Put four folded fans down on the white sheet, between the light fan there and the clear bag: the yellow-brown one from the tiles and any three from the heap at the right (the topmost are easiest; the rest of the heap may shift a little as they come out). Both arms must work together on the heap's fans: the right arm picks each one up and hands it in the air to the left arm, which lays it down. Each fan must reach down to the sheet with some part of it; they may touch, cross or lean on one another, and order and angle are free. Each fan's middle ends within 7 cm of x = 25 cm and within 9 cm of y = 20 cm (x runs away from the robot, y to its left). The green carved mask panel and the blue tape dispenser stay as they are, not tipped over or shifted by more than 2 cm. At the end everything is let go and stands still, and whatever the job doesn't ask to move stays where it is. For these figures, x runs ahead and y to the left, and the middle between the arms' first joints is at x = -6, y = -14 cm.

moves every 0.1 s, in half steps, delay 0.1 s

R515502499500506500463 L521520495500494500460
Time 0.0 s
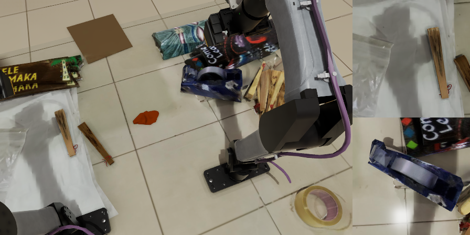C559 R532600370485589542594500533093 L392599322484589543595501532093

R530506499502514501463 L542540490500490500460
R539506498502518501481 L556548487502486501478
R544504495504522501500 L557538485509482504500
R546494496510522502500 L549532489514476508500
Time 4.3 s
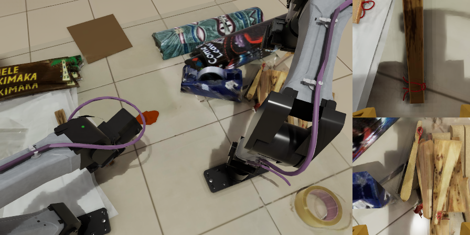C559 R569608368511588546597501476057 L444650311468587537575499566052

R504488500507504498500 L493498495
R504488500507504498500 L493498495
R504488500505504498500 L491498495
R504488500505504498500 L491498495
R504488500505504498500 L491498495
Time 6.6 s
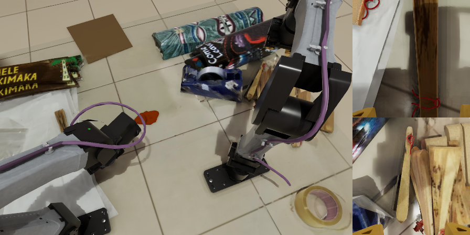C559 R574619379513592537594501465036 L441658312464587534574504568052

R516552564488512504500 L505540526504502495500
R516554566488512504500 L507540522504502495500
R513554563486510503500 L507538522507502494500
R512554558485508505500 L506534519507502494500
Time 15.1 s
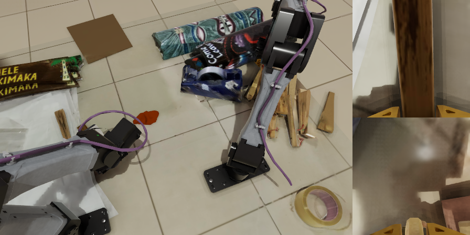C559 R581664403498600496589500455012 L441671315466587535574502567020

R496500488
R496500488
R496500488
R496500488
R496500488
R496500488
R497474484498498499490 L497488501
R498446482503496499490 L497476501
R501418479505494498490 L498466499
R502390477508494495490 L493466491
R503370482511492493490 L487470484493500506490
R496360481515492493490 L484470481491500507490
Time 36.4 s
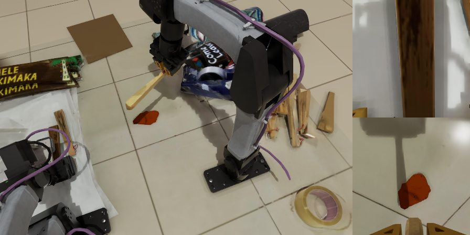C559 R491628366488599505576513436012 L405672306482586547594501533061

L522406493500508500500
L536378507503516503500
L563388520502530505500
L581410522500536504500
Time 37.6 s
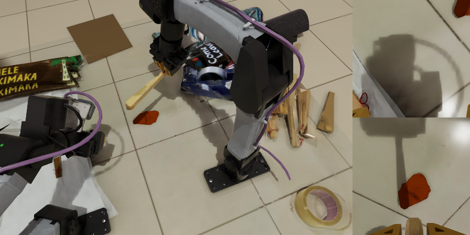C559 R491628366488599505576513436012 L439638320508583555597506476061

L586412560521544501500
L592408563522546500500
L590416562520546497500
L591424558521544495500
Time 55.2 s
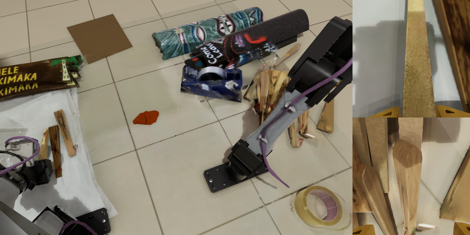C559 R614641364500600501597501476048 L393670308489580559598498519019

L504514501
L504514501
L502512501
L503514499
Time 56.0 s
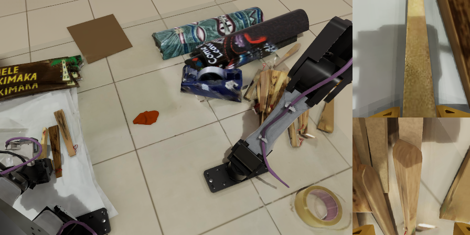C559 R614642364500600501597501476048 L392671309488578562598500519019

hold
hold
R503522510 L504502500498500499514
R507546522 L503502499498500499510
R506566528 L503472493498500499508
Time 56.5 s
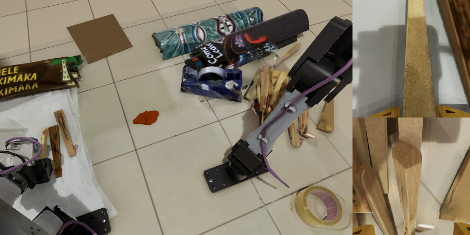C559 R614642364500600501597501476048 L392671309488578562598500519025

R502580529 L503442486
R499562521 L504440489
R496552518 L508428495501504498500
R494548517 L524432492497510490500
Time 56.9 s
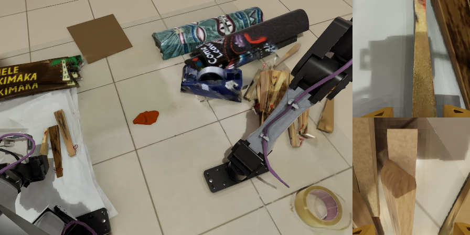C559 R617652367500600501597501476048 L391663310485576564598503519029

R489552513 L530426494495512490500
R488546510 L526438495497510492500
R486540510 L529450496497512492500
R486532508 L534462496495512490500
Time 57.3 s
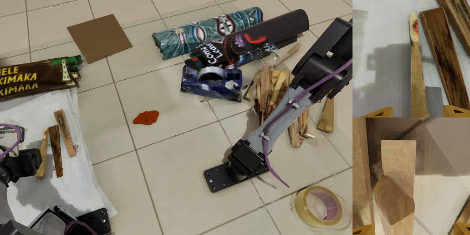C559 R617657368500600502597500476048 L392653310489575565599502515029

R485530507 L532458501498512493500
R485528505 L526458504500512494500
R483528504 L526462504500512496500
R481526504 L522466504500510496500
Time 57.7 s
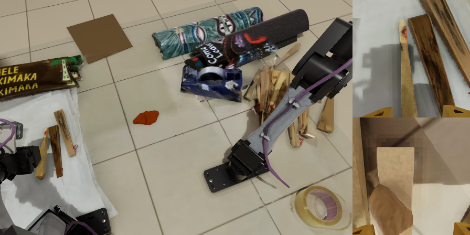C559 R618660369501600502597500476048 L394648311493576565599500511029

R482524502 L522470504500510496500
R482524502 L520474503500508496500
R482524502 L518474503500508496500
R480524501496502505500 L518474503499508497500
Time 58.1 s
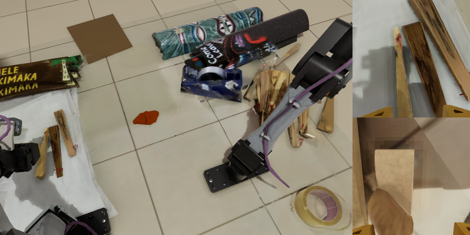C559 R618661369501600502597500476048 L396644311496576565600499508029

R480522501496502505500 L516478502499508497500
R480518501 L515484499499506497500
R480516501 L513490499
R480516501 L511490498
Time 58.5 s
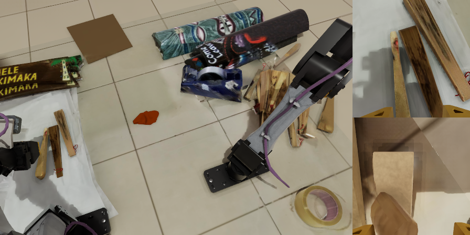C559 R618662369501600502597500476048 L396643312497576565600499506029

R480516501 L511490500
R480516501 L511490500
R480516501 L511490500
R478516500 L511490500
R483512500 L511490500
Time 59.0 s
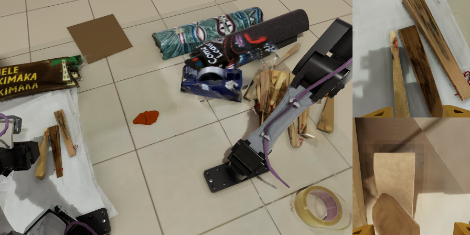C559 R617663369501600502597500476048 L397643312497576565600499506029

R489508500 L509490499
R494504500 L504492500
R496504500 L504494500
R494504498 L503496499
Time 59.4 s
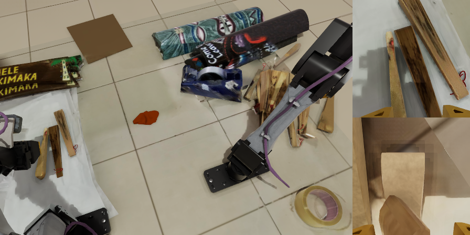C559 R616664369500600501597500475048 L398642312499576565600498505029

R494504498 L502496501
R494504498 L500496500
R494502500 L500496500
R494502500 L500496500
R496502500 L500496500
R496502500 L500496500
R496502499 L500496500
R496502499 L500496500
R496502500
R496502500
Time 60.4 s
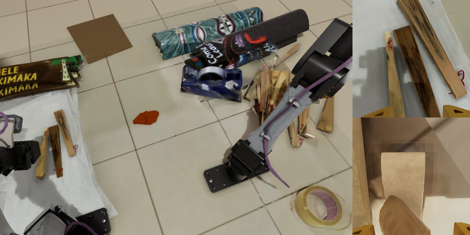C559 R616664369500600501597501475048 L398642312499576565600498504029

R496502500
R496502500
R496502500
R496504499
R496506499
R496506499
hold
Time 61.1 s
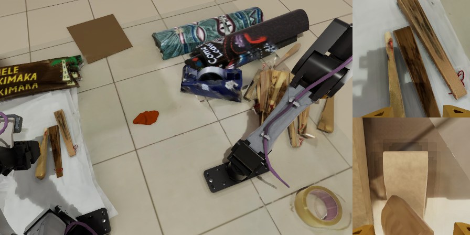C559 R615664369499600501597501475048 L398641312499576565600498504029

hold
hold
hold
R500500500500500500460
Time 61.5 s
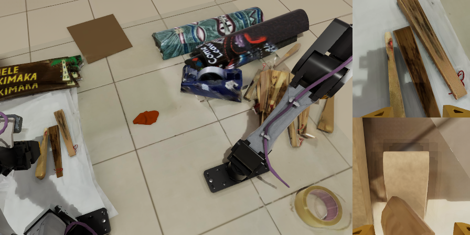C559 R615665369499600501597501475048 L398641312499576565600498504029

R500500500500500500460
R500500500500500500472
R500500500500500500473
R500500500500500500473
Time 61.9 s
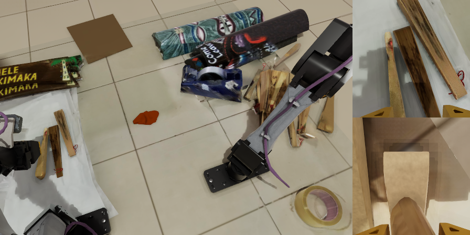C559 R615665369499600501597501475028 L398641312499576565600498504029

hold
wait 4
R500476500503500499490 L522494510502506501537
R500450500 L542488518501514503537
R500422500505500498490 L554484521501516503519
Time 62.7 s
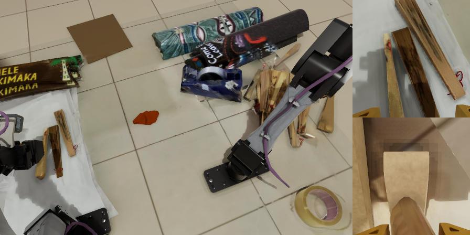C559 R615664369499600501597501475028 L400641313500575566600499501055

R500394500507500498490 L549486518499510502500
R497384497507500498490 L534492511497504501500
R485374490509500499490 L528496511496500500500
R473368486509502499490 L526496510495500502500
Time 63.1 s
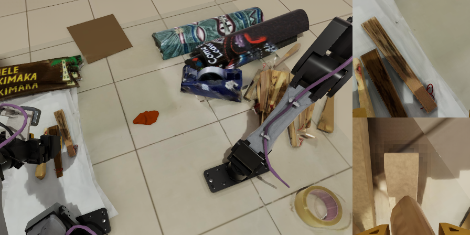C559 R617656370501600502597500475028 L410638317508573568599500488065

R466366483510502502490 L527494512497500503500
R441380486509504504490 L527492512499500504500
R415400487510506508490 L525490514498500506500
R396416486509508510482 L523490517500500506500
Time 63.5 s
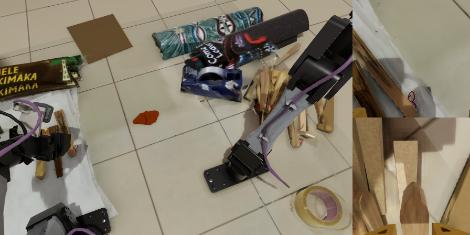C559 R615642370503600505597498474010 L417636318513574566598500480065

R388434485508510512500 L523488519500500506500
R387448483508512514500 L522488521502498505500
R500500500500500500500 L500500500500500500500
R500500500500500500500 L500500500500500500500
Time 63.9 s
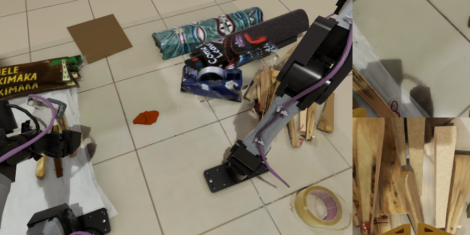C559 R601635370502600507596501472000 L424635320518574564596501472065

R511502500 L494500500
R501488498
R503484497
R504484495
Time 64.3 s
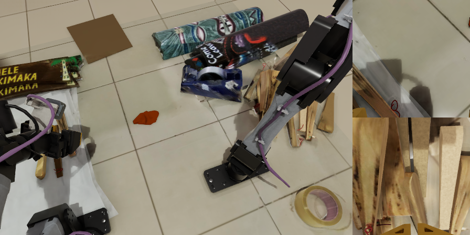C559 R601637371500600506596502472000 L424635320518574565596500473065

R510490467515500493540
R516496440528502489540
R519490439530502488526
R531472447543500482500
R533474457549496478500
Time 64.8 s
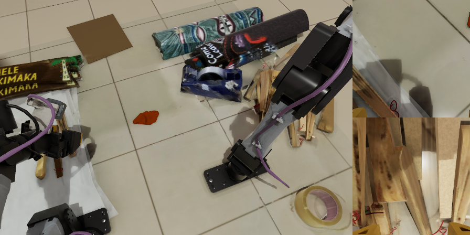C559 R601642360501600509595502468041 L424635320518574564596500473065

R523482462543492482500
R527480457546492479500
R530480460550490476500
R527480463545492478500
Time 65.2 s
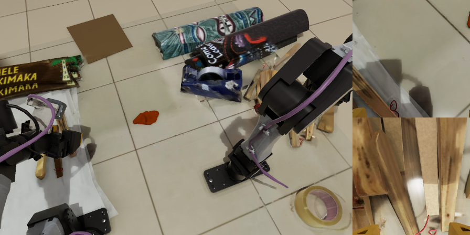C559 R604644349506597524594503465041 L424635320518574564596500473065

R527478461546490475500
R526478465546488475500
R523482457544488474500
R518482468535486475500
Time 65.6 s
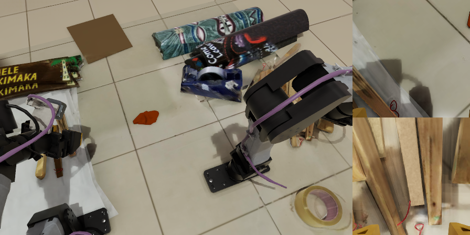C559 R606647338511592539592505461041 L424635320518574564596500473065

R511484483528484476500
R507482492524484477500
R505482491520488480500
R507478494519490479500
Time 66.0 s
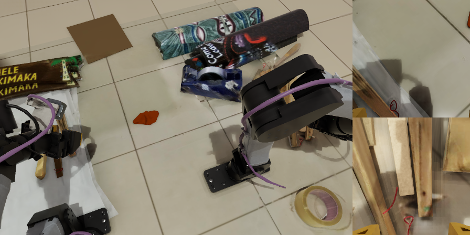C559 R607650332513588547593506463041 L424635320518574564596500473065

R508478497518490481500
R508478497515490482500
R508478497515492482500
R506480496515492484500
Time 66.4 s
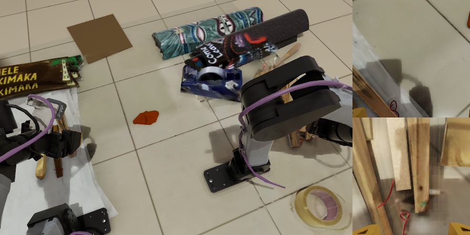C559 R607651329514586550593505464041 L424635320518574564596500473065

R505480498514494486500
R506476502512494485500
R506474507512494485500
R506474507511494487500
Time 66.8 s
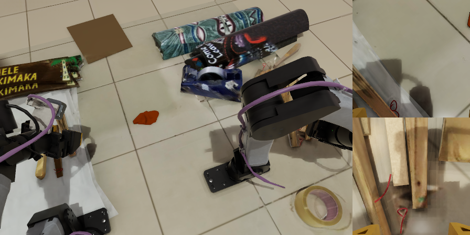C559 R606652328515585551594505465041 L424635320518574564596500473065

R508474507511494487500
R508474507511494487500
R508474507511496487500
R506474507511496487500
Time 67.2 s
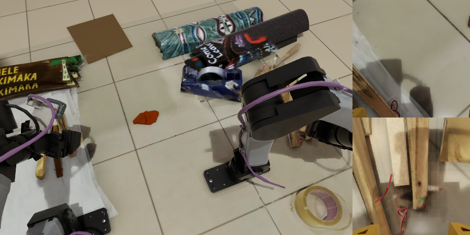C559 R606652328515585551594504466041 L424635320518574565596501473065

R506474507511496487500
R506474507511496487500
R506474507509496486500
R508472507509496486500
R508472507509496486500
R506472507509496486500
R506472507509496486500
R506472507509496486500
R506472507509496486500
R506472507509496486500
R507476505509496488500
R505486504507498494500
